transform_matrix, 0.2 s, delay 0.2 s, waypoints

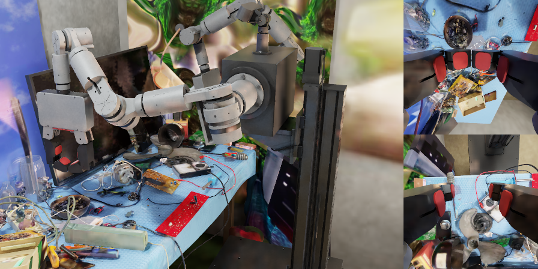R 236 -263 146, -27 3 -96, 8 100 1, 106. L 525 410 191, 0 0 -100, -100 0 0, 0. Camera -420 1593 866, 35 -87 -34, -93 -37 0
right matrix: -0.960 0.081 -0.267 0.236 0.075 0.997 0.031 -0.263 0.269 0.009 -0.963 0.146; gripper: 0.106
left matrix: -0.004 -1.000 0.002 0.525 -1.000 0.004 0.001 0.410 -0.001 -0.002 -1.000 0.191; gripper: 0.000

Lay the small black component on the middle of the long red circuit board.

right matrix: -0.939 0.156 -0.307 0.238 0.140 0.987 0.073 -0.241 0.314 0.026 -0.949 0.147
left matrix: -0.002 -1.000 -0.002 0.525 -1.000 0.002 0.001 0.410 -0.001 0.002 -1.000 0.191
